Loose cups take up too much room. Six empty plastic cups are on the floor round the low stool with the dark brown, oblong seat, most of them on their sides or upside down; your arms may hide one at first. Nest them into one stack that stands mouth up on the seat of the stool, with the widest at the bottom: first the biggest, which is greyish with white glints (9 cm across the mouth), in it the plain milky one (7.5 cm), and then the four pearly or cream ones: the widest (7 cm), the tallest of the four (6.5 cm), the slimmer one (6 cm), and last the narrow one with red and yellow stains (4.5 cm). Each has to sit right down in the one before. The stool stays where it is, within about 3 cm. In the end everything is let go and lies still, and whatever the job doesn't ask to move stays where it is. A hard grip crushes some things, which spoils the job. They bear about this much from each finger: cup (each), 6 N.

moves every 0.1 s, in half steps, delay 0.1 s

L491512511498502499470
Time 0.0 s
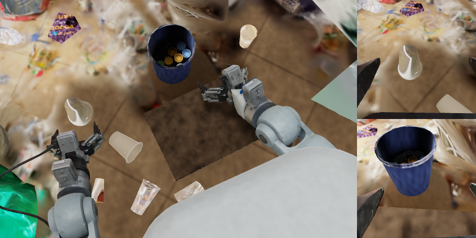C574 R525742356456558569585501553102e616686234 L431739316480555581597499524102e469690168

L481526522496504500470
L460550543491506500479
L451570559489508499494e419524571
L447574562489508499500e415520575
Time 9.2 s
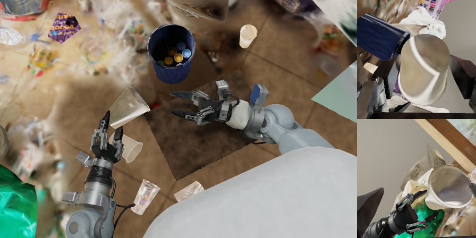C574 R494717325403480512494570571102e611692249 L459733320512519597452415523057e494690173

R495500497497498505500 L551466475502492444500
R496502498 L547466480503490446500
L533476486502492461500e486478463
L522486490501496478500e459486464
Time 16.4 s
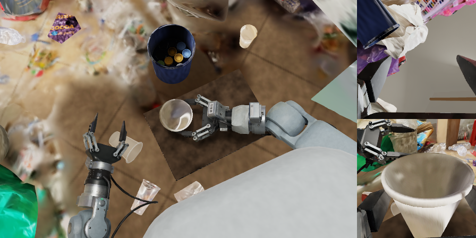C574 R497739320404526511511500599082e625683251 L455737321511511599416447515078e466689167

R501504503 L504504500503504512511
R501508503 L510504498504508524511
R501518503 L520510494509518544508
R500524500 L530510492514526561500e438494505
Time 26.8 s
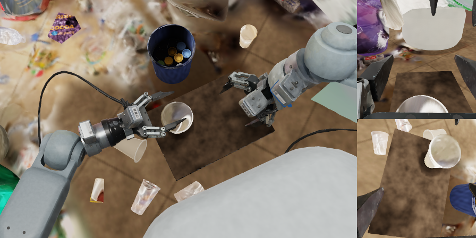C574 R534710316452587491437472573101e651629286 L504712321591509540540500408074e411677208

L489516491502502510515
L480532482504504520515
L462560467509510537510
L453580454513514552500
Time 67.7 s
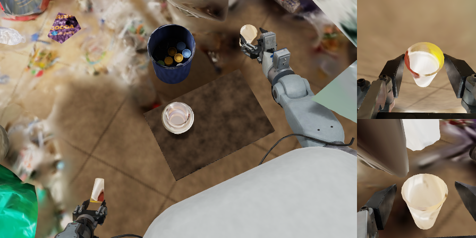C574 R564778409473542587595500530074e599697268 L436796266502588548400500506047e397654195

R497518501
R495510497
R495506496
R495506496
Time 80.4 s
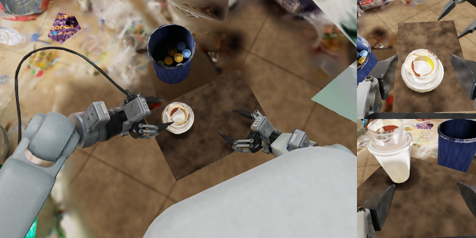C574 R534739317428549548556502583077e643652227 L496713317574558534541501409064e402666210

L497490503
hold
hold
hold
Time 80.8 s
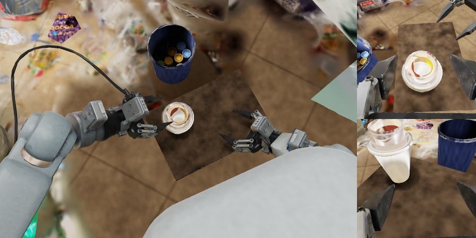C574 R534739317428549548556502583077e643652227 L496711317574558534541502409064e401665209

hold
hold
hold
hold
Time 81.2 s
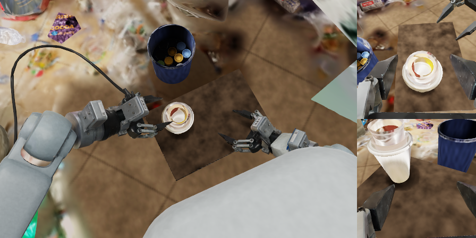C574 R534739317428549548556502583077e643652227 L495711317574558534541502409064e401665209

hold
hold
hold
hold
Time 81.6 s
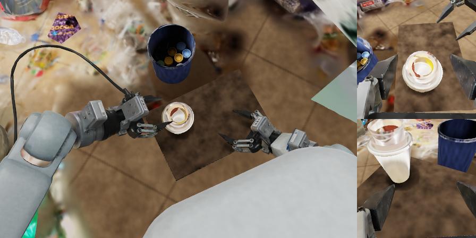C574 R534739317428549548556502583077e643652227 L495711317574558534541502409064e401665209

hold
hold
hold
hold
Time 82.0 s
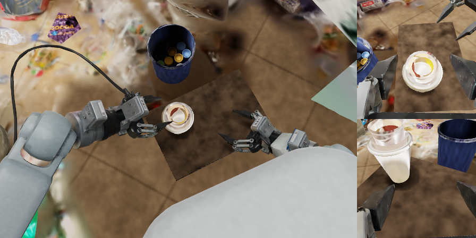C574 R534739317428549548556502583077e643652227 L495711317574558534541502409064e401665209

done
